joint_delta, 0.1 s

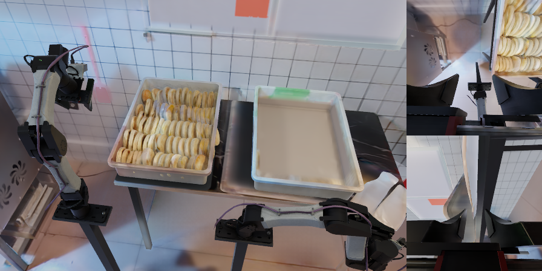R joints -96 156 82 72 -85 89, 126 -764 0, 98 -19 -1, 0 2 -100, 47. L joints 12 86 109 -87 6 10, 279 354 295, 45 -3 -89, -1 -100 2, 87. Camera -557 -222 1081, 69 8 -72, 13 -99 1

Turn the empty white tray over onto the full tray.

R460488446579506525501
